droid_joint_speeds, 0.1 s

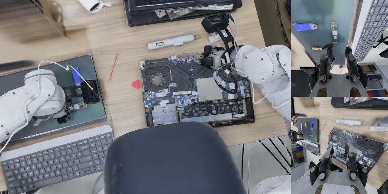R joints -72 -36 76 -118 -13 23 67, 409 -205 192, 40 47 -79, 21 -88 -42, 35. L joints -1 -39 20 -106 22 -28 -64, 342 227 102, -5 0 -100, -100 -6 5, 36. Camera 158 8 1216, 16 -3 -99, -19 -98 0

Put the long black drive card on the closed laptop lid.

[0.00, 0.00, 0.00, 0.00, 0.00, 0.00, 0.00, 0.71, -0.07, 0.96, -0.24, -0.71, -0.06, -0.33, -0.39, 0.64]
